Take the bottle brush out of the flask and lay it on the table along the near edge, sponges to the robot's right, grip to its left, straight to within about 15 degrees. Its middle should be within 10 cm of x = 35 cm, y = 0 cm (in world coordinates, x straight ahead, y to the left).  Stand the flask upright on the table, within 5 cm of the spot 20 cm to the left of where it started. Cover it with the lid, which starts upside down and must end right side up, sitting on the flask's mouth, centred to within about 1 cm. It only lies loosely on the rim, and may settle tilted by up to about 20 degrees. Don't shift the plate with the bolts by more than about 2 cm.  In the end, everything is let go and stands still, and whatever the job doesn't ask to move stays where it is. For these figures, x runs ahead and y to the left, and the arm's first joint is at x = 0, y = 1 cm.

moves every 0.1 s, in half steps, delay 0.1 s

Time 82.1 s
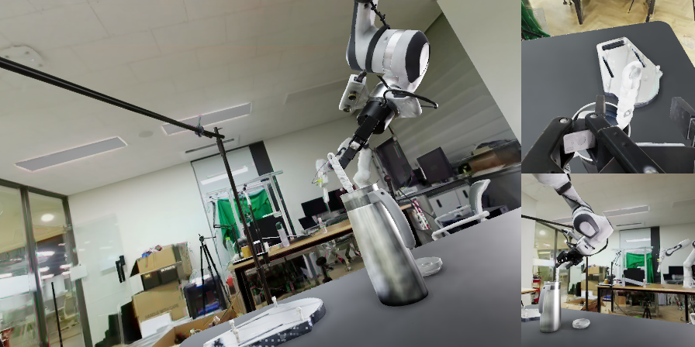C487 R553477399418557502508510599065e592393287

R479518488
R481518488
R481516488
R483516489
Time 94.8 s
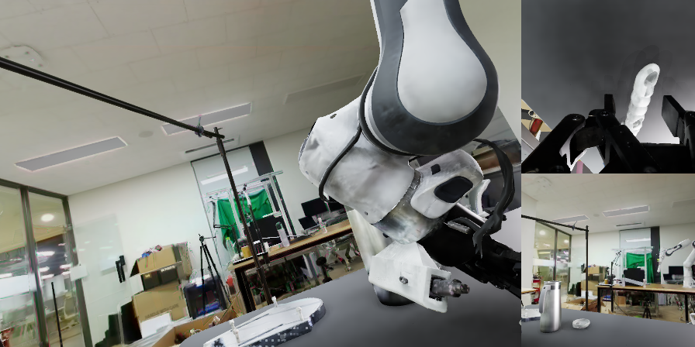C487 R570548329559581497505501600051e569392282

R440398515498488506493
R440382522496480509500
R459384527493468512500
R475392531490462515500
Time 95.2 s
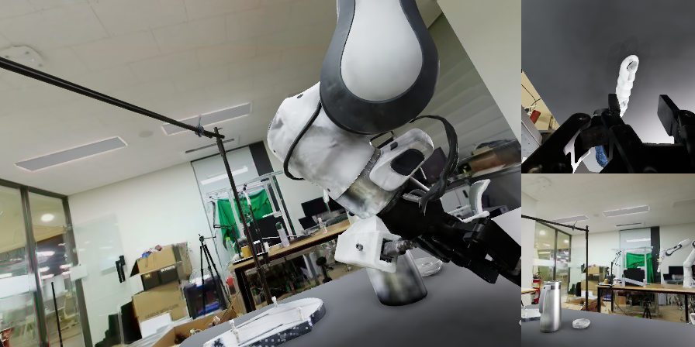C487 R561536332557582498498503600043e570388275

R488400532488458519500
R493406529486456520500
R494410528488454521500
R487412527487452523500
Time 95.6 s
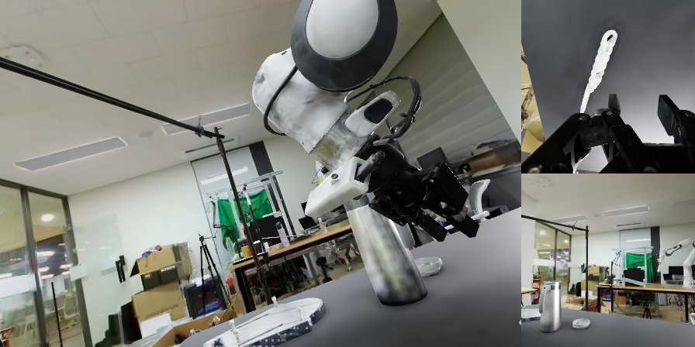C487 R558520339550587504476510597043e575383264

R483414528488450525500
R482414530488450525500
R483414534488450525500
R484414537491452524500
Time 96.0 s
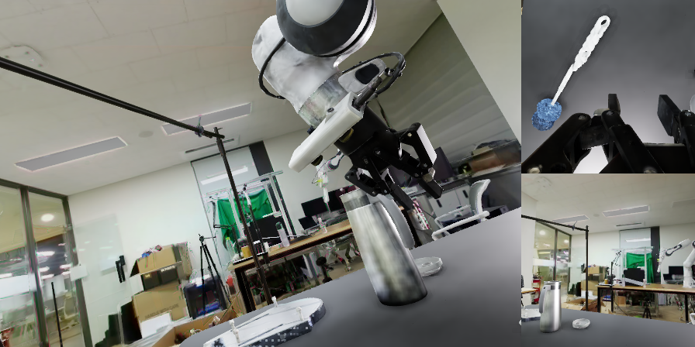C487 R555507344539592507452514587043e580379254

R482416547491452524500
R480420552491452524500
R478428567489452524500
R478438579487454523500
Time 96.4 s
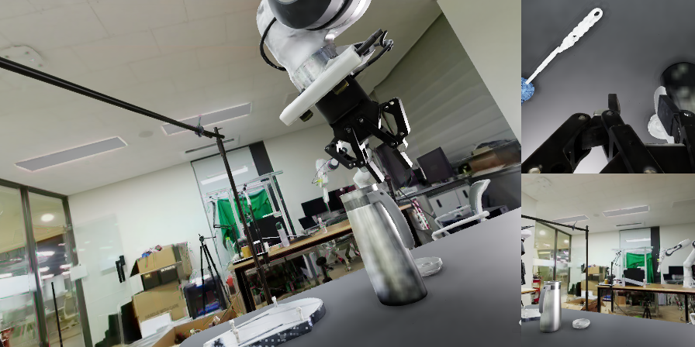C487 R552494350526596509430512570043e583378248

R478452590488458519500
R478466596487460516500
R478482590489468513500
R478494596487470512500
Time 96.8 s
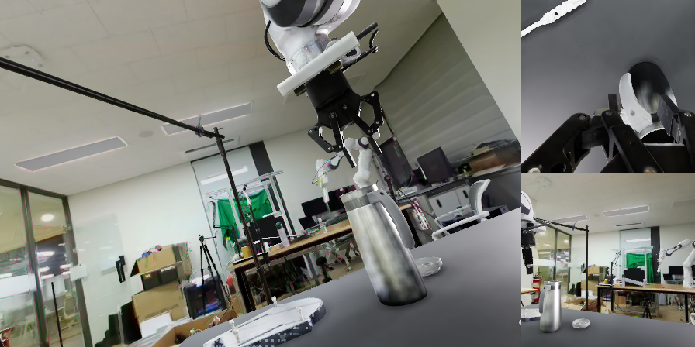C487 R549485361514599509415507552043e583379251

R480500602487472510500
R481502604487474510500
R486506587491480507500
R487506579491484507500
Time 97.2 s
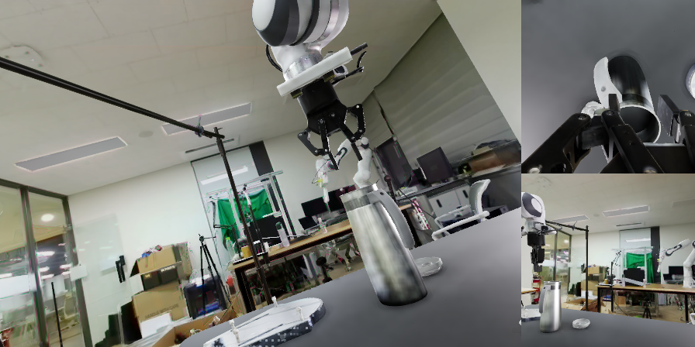C487 R546483373507600506407504537043e581381261

R488506568493486506500
R491502563493488506500
R493502557494490504500
R496504550494492504500
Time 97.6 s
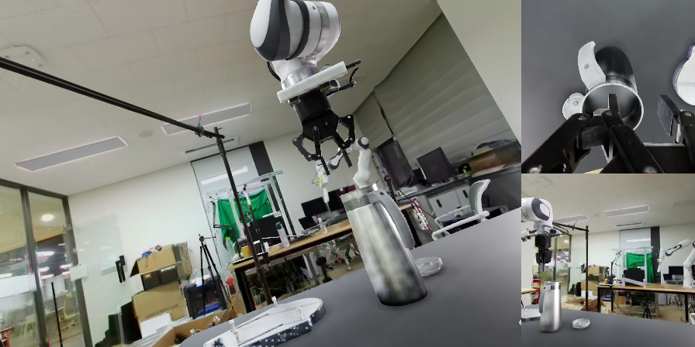C487 R544483381503600503404502529043e579384269

R496506543495494502500
R498506538497496503500
R497506535497496503500
R498506532
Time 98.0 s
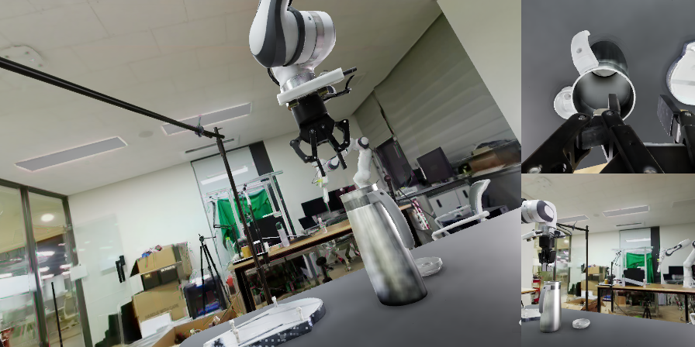C487 R543482386501600501403501524043e578386274

R498506532497496503500
R501506526
R501508520
R502508516
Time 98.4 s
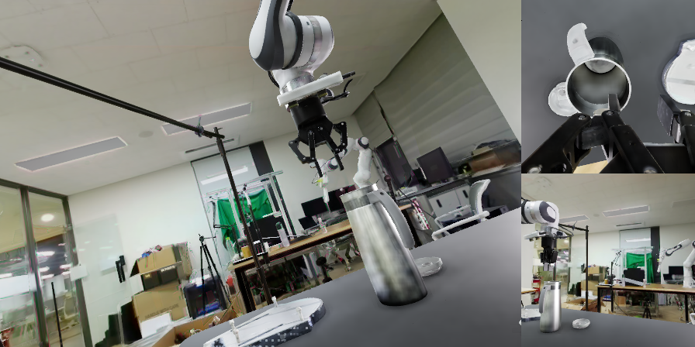C487 R542482389500600501402500521043e578387276

R502508511
R502508511
R503508510
R503508510
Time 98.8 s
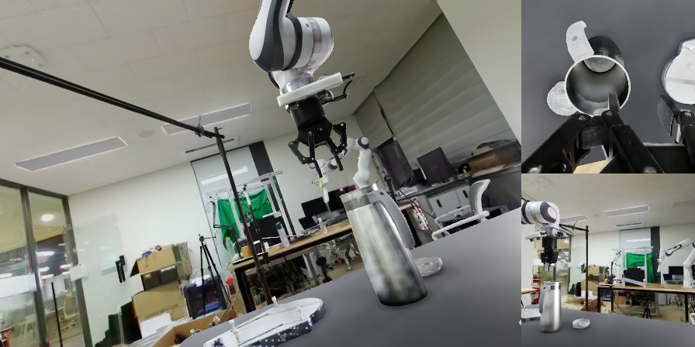C487 R542482389500600500402500521043e578388277

R502506507
R500502504
hold
hold
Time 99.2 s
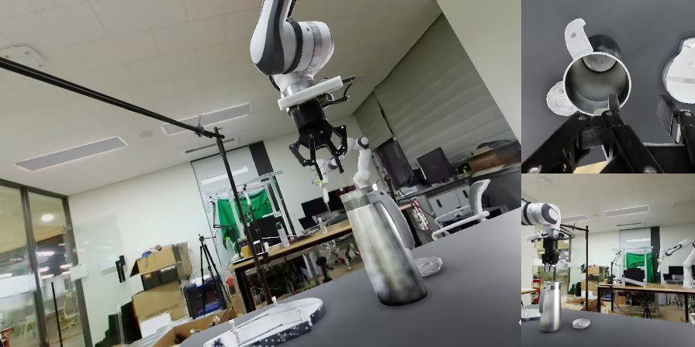C487 R542483391500600500402500521043e578389279

hold
hold
hold
hold
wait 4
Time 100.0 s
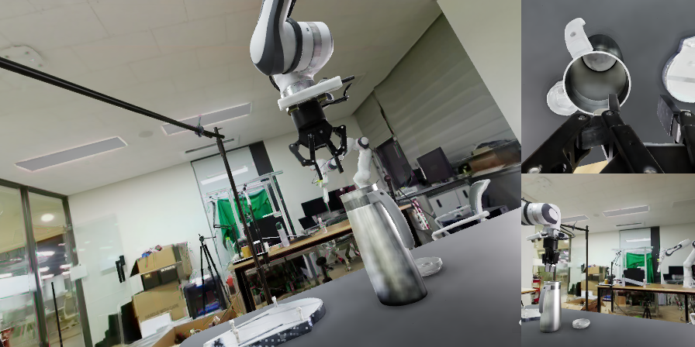C487 R542483391500600500402500522043e577389279

R501530496
R501554496
R501572496
R499576502
R498558506
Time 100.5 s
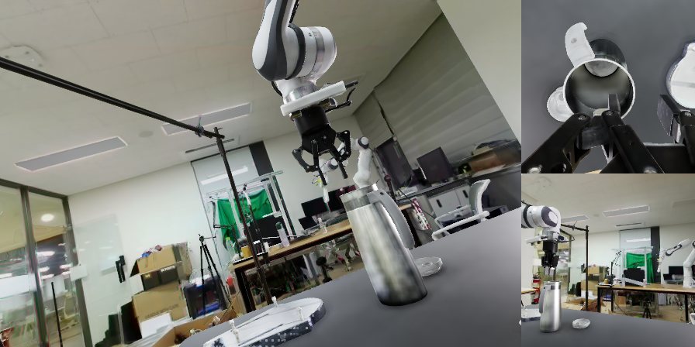C487 R543489389500600498402501522043e577389280

R497546507
R497538507
R497534507
R497532507
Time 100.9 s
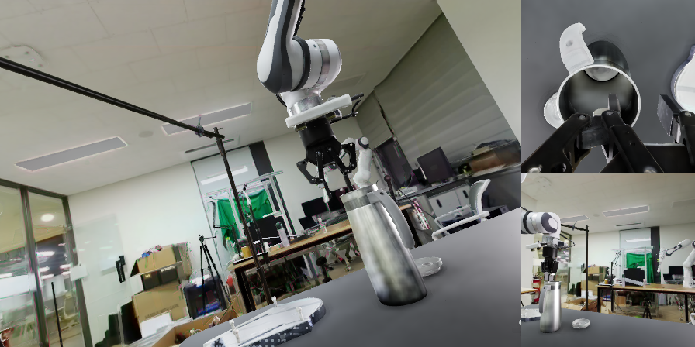C487 R543495389500600497403501522043e577391282

R497526507
R497524507
R497524507
R498526506
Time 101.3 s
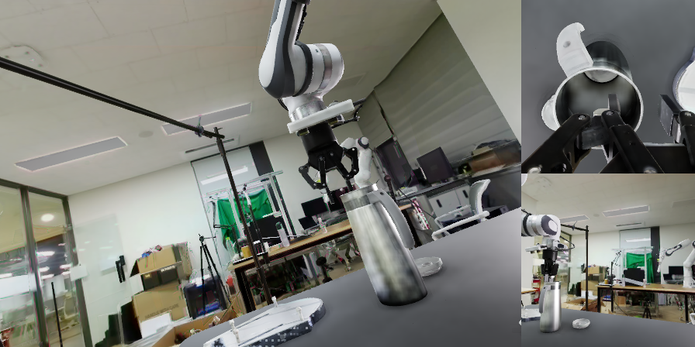C487 R543498389500600498403501522043e576391283

R498526506
R498524506
R497518507504500500460
R497514507504500500460
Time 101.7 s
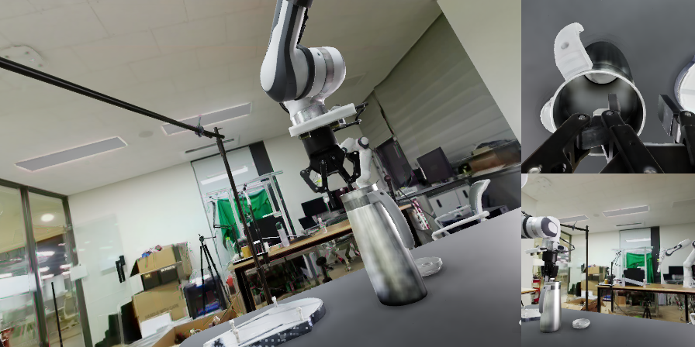C487 R543500389500600497403501522042e576392283

R497510507506500500460
R497510507506500500468
R497510507506500500478
R499508504504498500487
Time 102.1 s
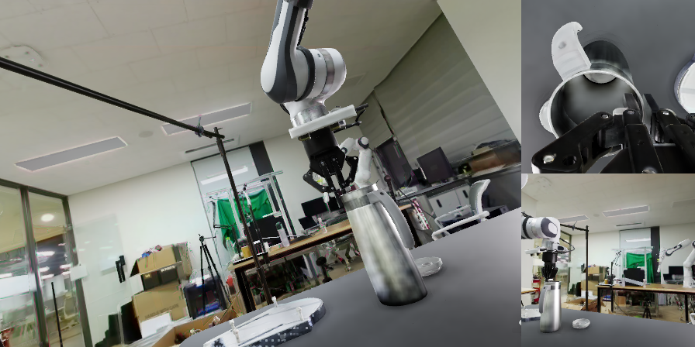C487 R543501390500600498403500523010e576392283

R499506502503498499495
R500506500503498499495
R500506500503498499495
R500506500
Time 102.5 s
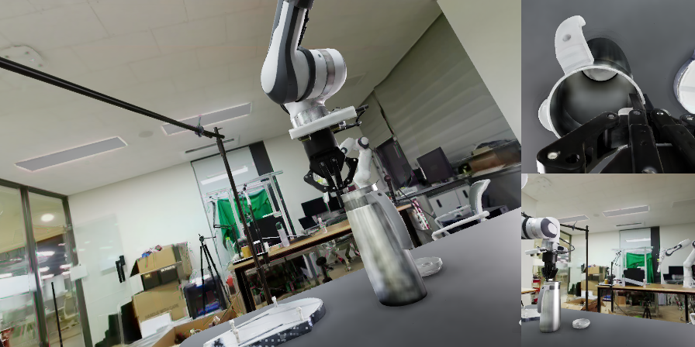C487 R543501390500600499403500523005e576392283

R501506498
R501506498
R499506497
R499506497
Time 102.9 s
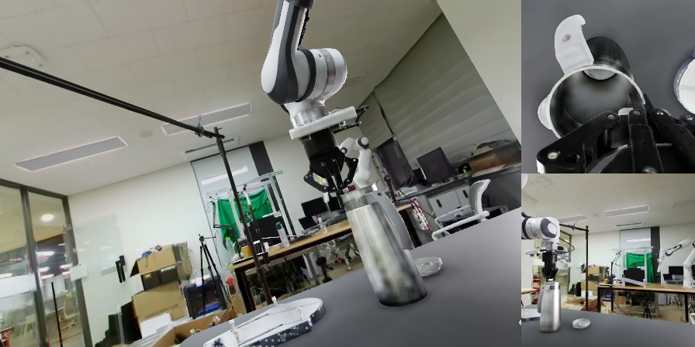C487 R543501390500600500403500522005e576392283

R501506498
R501506498
R501506498
R501506498
R501506498
R501506498
R501506498
R501506498
R501506498
R501506498
R501506498
R501506498
R489474496500504500495
R479442494500510500495
R461438489498524499495
R447434486498534499495
R441442479498544499495
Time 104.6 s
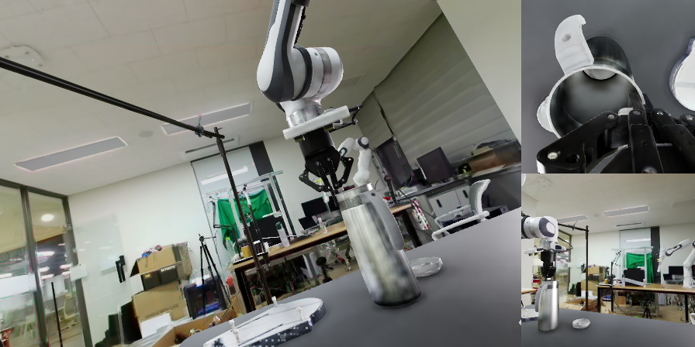C487 R539499390500600501404499529005e575391283

R438452476496548499495
R440460477496552499495
R443464480494554498495
R446466485494554498495
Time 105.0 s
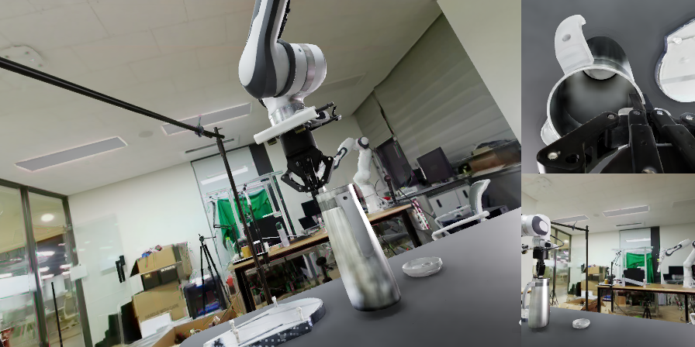C487 R528497387499600502414498552005e572391281

R445468492494554498495
R445472498494554498495
R445476502494554498495
R463476507495538496495
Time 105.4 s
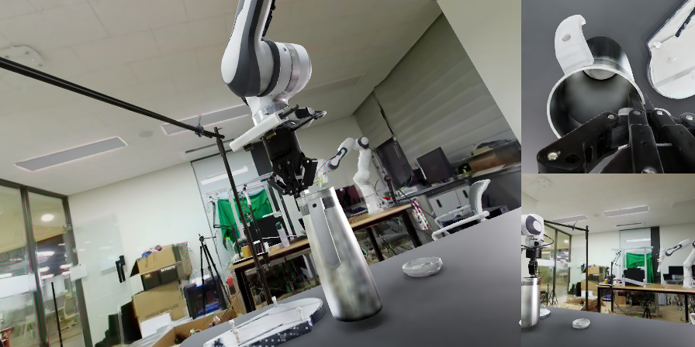C487 R518496385499600502432498573005e570392281

R469478509495536496495
R472476511495534496495
R474476511495534496495
R481474510495524496495
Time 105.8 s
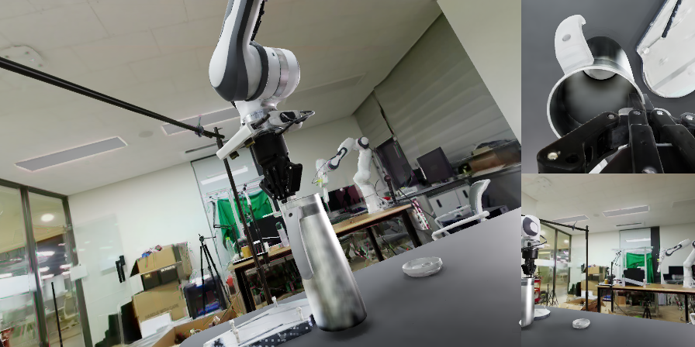C487 R512496385499600502447498585005e567393282

R484474509495520496495
R488474508495518496495
R488474508495518496495
R486474508497518497495
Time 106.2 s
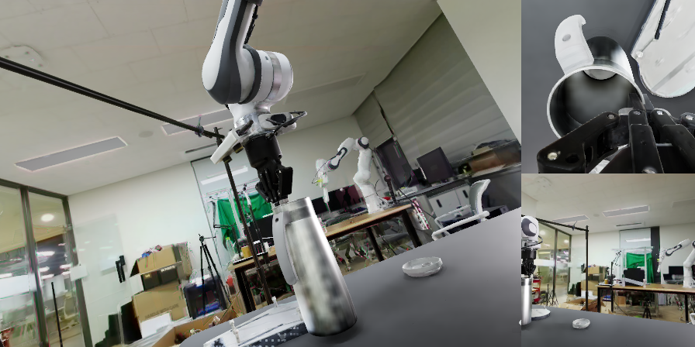C487 R508497385499600502457498590005e565395283

R486474508497518497495
R485474505495518496495
R491474507495512496495
R497474507495508496495
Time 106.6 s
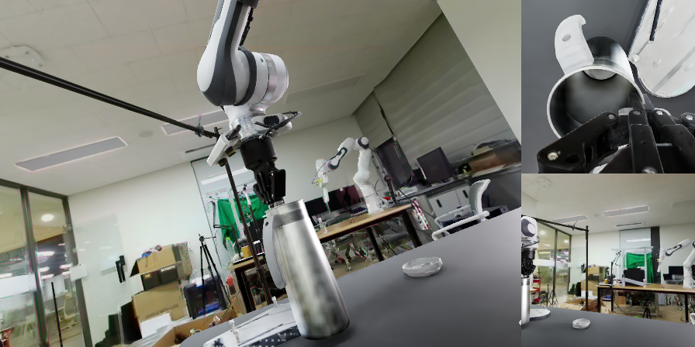C487 R506497385499600502465498594005e564396284

R502474507495504496495
R506474507
R507472505
R505472504
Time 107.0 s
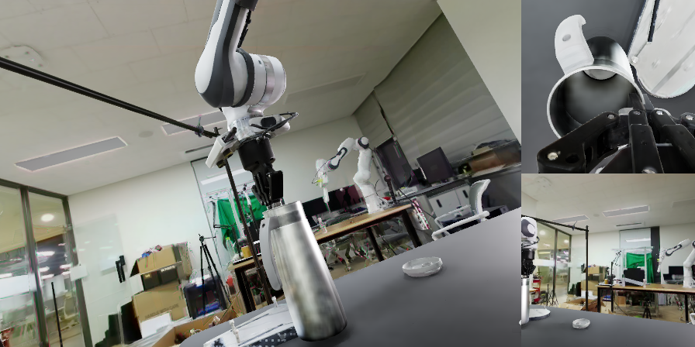C487 R505497386499600501467498594005e563396284

R504476501
R503484499
R503494497
hold
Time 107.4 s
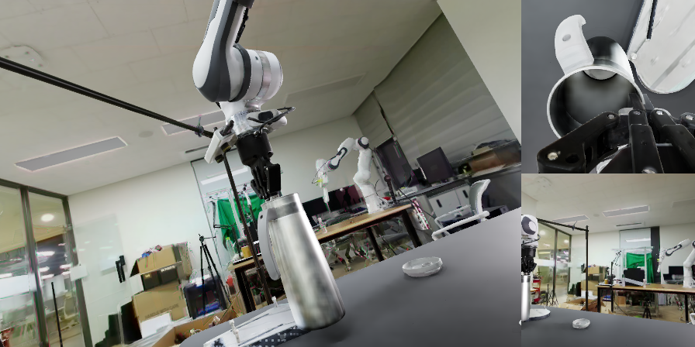C487 R505493386500600500467500595005e563397284

R501506498
R501504498
hold
hold
